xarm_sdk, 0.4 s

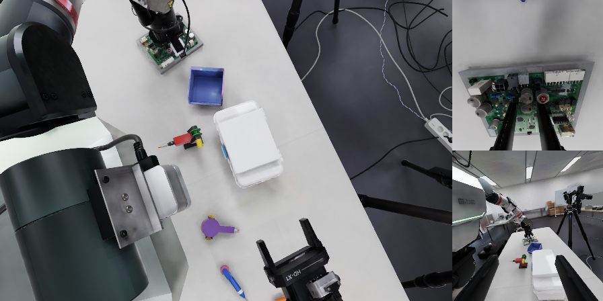R 252 -146 380, 2 100 4, 98 -1 -19, 87. L 216 548 35, 1 -1 -100, -99 -16 -1, 30. Camera 182 -23 918, 6 14 -99, 91 -40 0
right.set_servo_cartesian([251.7, -145.8, 380.3, -79.2, -78.8, -11.5])
right.set_gripper_position(850)
left.set_servo_cartesian([215.5, 548.4, 35.0, -179.3, -0.5, -80.6])
left.set_gripper_position(291)

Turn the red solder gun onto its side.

left.set_servo_cartesian([213.8, 546.8, 54.8, -179.5, -0.6, -80.6])
left.set_gripper_position(314)
